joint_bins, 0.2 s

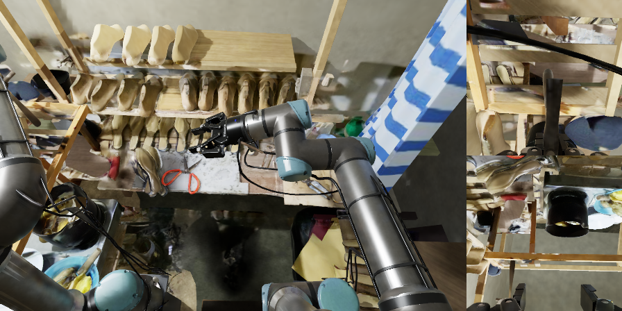R joints 95 -105 113 -110 -24 -76, 364 107 439, 0 92 -39, -100 0 0, 59. L joints 124 -72 56 -95 -104 33, 538 741 475, 43 -1 -90, 3 100 0, 18. Camera -91 -33 1047, 56 4 -83, 4 -100 -1

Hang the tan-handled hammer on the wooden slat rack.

128 128 128 128 128 128 173 128 127 134 123 128 128 0
